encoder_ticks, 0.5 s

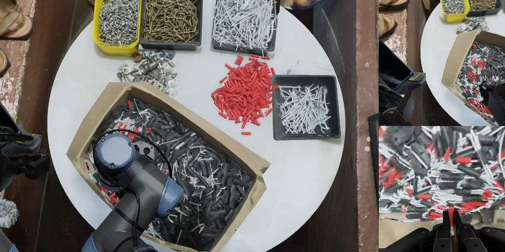R joints -32 -101 -109 -57 99 107, 358 156 131, -11 13 -99, -76 -65 0, 6. L joints -46 -54 -110 -86 69 41, 378 300 424, 48 -3 -88, -4 -100 1, 88. Camera 233 -46 1350, 24 3 -97, 11 -99 0
1688,899,805,1403,3177,3265,6,1525,1433,799,1075,2839,2514,88

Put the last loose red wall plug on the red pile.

1564,857,925,1305,3182,3139,0,1525,1433,799,1075,2839,2514,88
